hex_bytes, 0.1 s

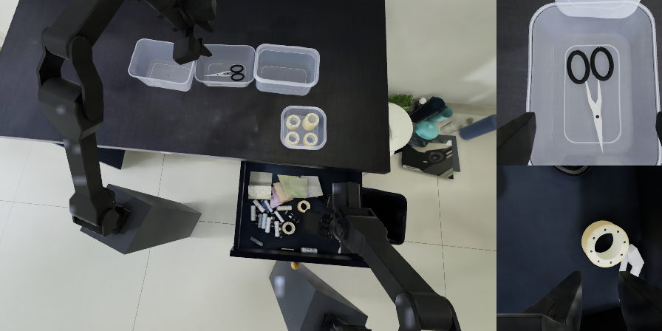R 251 728 -20, 20 98 -1, 95 -20 -24, 19. L -100 531 437, 48 88 3, -3 6 -100, 63. Camera 675, 0 98 22, 100 0 0

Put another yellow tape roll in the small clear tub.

8067F28A77FA81580AC8080080080080080080043A
